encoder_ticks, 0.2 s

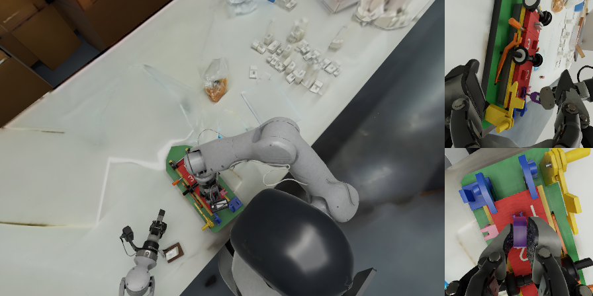R joints 47 -96 -62 -90 -53 -43 -46, 299 2 153, -45 23 -86, 46 89 0, 14. L joints -38 -11 60 -117 -63 -7 -16, 405 198 177, 49 -73 -49, 13 -49 86, 79. Camera 209 44 1186, 20 -22 -95, -74 -68 0
2579,959,1345,1028,1440,1555,1522,14,1618,1922,2725,720,1335,1968,1870,79

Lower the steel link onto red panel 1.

2626,962,1304,955,1640,1576,1636,0,1618,1922,2725,720,1335,1968,1870,80
